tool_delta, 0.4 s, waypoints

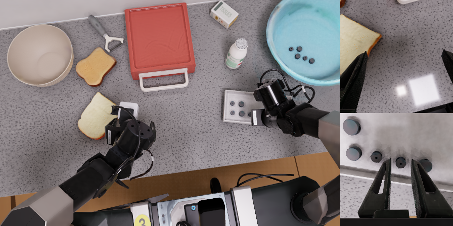R 276 938 203, -2 97 26, 100 0 7, 22. L -96 843 159, 7 77 64, 99 0 -11, 94. Camera 987, 0 98 22, 100 0 0

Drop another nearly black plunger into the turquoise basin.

R496500510500499500483 L500500500500500500501
